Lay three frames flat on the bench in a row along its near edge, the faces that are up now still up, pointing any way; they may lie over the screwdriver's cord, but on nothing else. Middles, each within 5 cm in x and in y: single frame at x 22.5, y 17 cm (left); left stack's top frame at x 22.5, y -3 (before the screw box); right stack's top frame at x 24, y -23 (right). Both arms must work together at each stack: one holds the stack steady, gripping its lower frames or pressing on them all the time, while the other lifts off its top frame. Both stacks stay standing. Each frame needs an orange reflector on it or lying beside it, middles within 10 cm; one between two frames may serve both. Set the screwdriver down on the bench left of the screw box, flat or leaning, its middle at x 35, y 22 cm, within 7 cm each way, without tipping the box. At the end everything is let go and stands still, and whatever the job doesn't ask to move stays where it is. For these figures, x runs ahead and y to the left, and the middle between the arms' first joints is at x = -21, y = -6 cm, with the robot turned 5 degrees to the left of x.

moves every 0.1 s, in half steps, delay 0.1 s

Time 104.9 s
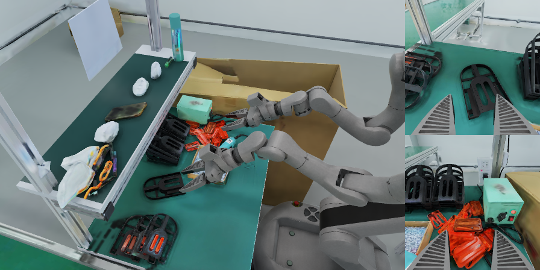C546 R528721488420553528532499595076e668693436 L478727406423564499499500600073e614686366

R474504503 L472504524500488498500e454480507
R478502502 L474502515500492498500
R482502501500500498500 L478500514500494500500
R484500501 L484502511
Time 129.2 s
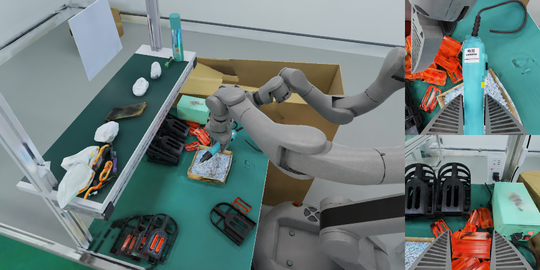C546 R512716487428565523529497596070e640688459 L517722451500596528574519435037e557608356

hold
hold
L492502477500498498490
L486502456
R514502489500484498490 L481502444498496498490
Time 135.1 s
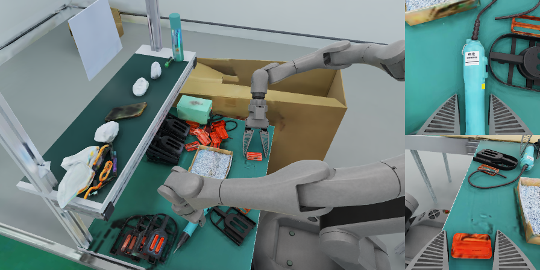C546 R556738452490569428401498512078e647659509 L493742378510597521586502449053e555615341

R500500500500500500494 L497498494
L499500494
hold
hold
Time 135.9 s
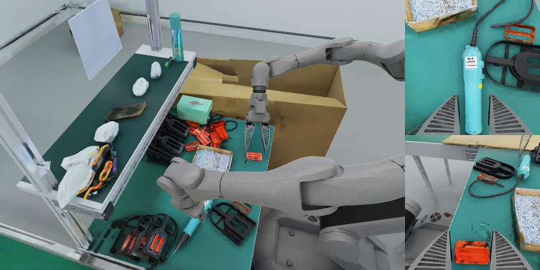C546 R556728452490569428401499513071e648655512 L493732378511597520586501449054e556608337

R462450525509528494500 L501460557516476497500
R462464524511536494500 L501474559519470494500
R464474525511538492500 L505490558519466494500
R462476527511536492500 L506494564519466494500
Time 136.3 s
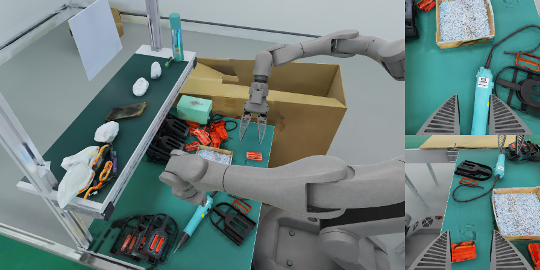C546 R548718457478574436407503536071e650648516 L493724390507594534595504469054e557602331

R457476531511536492500e494476509 L507494568519466494500
R455474529511538492500 L507496570519466494500
R453474531511538492500 L509500570519468492500
R452474527511536492500 L511504569519468492500
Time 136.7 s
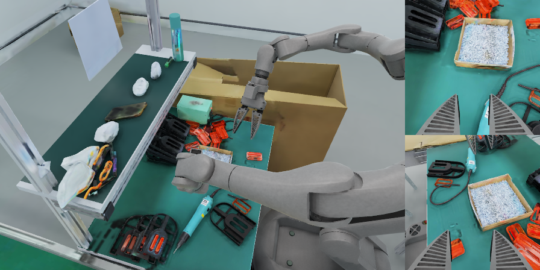C546 R542714463468579448418505557071e648645517 L493722402502589546599504489054e558602327

R452474525511536492500 L511504569519468492500
R452472523509536492500 L515504566519466492500
R453474523509536492500 L513506567519466492500
R453476523508538490500 L514508564517468493500
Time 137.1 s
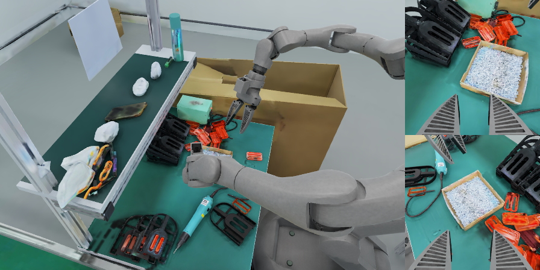C546 R532709470461585465439504579071e638644514 L493722418491581558599499516054e558605322

R453478521508538490500 L515506566517468493500e504538477
R454480517508536490500 L517506566519468492500e506544477
R444472529513538492500 L521518559519468490500
R434462537513540495500e431440480 L518516564519468490500
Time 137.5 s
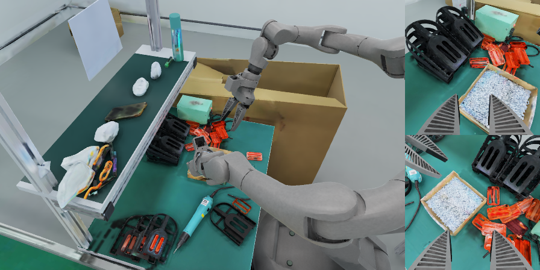C546 R527708473461589477458505590071e627642510 L493721430481574564593493536054e559610319

R433466535513542493500e431452470 L515504570519468492500
R432470529513544493500e432456464 L518506572519468492500
R423480525509540504500 L518504574519468492500
R416484520505534517500 L518506574521468492500e503564514
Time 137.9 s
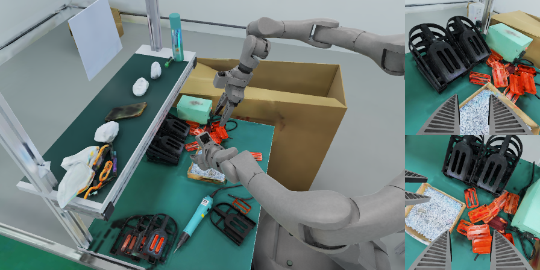C546 R515703479461592498487497599071e617635506 L494722444466566567580482558054e559620320

R425506512502528522500 L518504572519470492500e503568518
R432524505501524524500e513524502 L522516565517472491500
R451522501501516518500e511514504 L521514547513482493500
R450518503499518518500 L513510546513482495500
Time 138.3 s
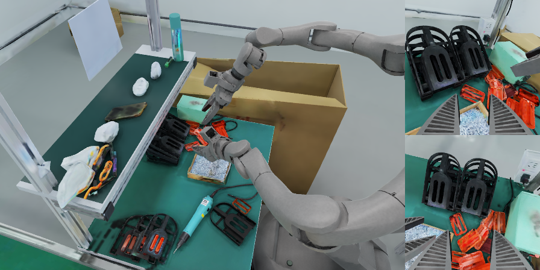C546 R503705481448585506504495600071e616638504 L496722455456560567567473569054e560630324

R436520506500522522500 L504510552513478495500
R451528499499516516500 L507512546511482494500
R462524493501512514500 L502520542507492495500
R465518498500512512500 L491524538
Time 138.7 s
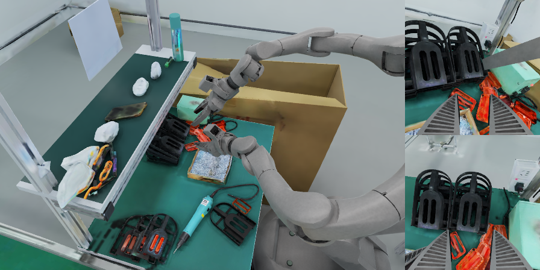C546 R492708482439578514517496598071e617643502 L495724463450556566559467574054e560637331

R471520495500510510500 L491522538
R478518500500508508500 L492518532
R482516499499508506500 L495514527
R486514501501506506500 L496512521
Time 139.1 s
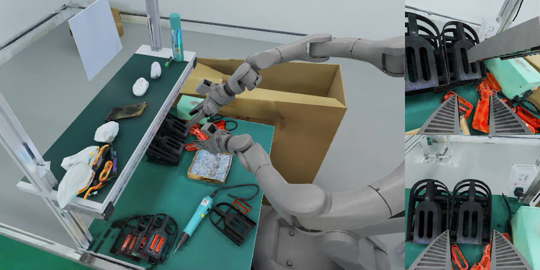C546 R487711481435574517523498597071e617646500 L493728469450556566559466574054e560639338

R488512500501504506500e500500498 L497510517
R492510501e498496500 L498508511
R486496501499504504500 L500508508
R484496503499504504500 L498510509
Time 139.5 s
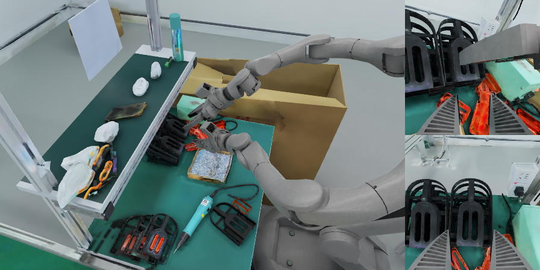C546 R486713481434572519525498597071e616647499 L493729472450556566559466573054e560640341

R486500501501504504500 L498510509
R488504500501504504500 L498508509
R490506500501504504500 L500508508
R494506503 L501506506e505512503
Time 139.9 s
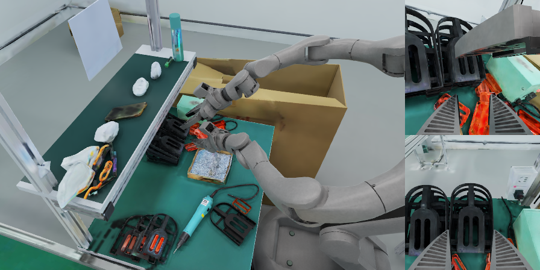C546 R483712481432570520527499596071e616648498 L492730473450556566559466573054e560641343

R498506502 L500504502
R500504502 L502506500
R500504502 L502504498
R500504502
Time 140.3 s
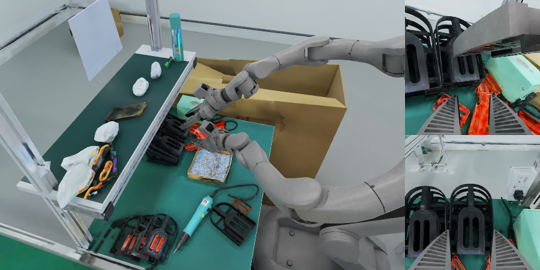C546 R483713481432570521528498596071e616648498 L492730474450556566559466573054e561642343

hold
hold
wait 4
R494506501 L488512510500500502460
R490512502 L475524521498498502460
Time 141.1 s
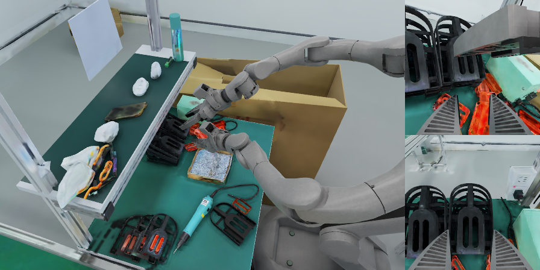C546 R483713482432570521528498596071e615649497 L491731474450556566559466573036e561642345

R488514500 L468528526500498502464
R488512500 L473526528500498500490
R492508500 L481518518
R489508498 L490512512
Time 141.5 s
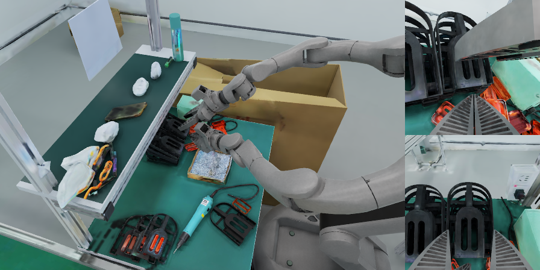C546 R481716482432570521528498596071e614649496 L486735478448556565558467575000e562643352

R488510500 L489510506
R486512501 L487508505
R486512501 L487504507
R486510499498498500500 L489500506
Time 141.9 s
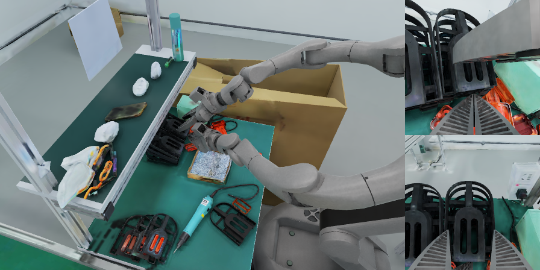C546 R479719483432570521528498596071e613650494 L483738479448556565557467575000e563643357

R486508499 L491498504
R490504500 L493498503
R490502500 L492500501
R490502500 L494504501
